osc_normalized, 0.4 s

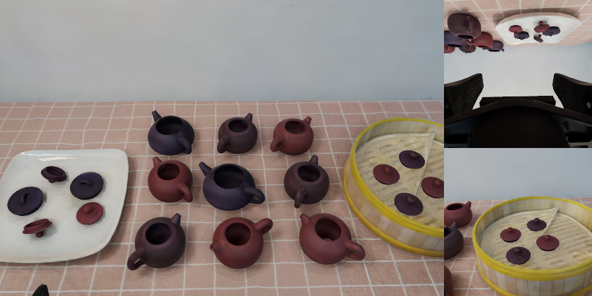R 182 -290 181, 98 2 -22, 1 -100 -2, 99. L 172 285 160, 94 -5 -35, 6 100 1, 99. Camera 17 33 554, 69 1 -73, 0 -100 -1

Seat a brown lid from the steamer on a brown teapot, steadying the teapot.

[0.033, 0.000, -0.003, 0.004, 0.112, 0.000, -0.77, 0.052, -0.017, 0.002, 0.021, 0.195, -0.012, -0.76]
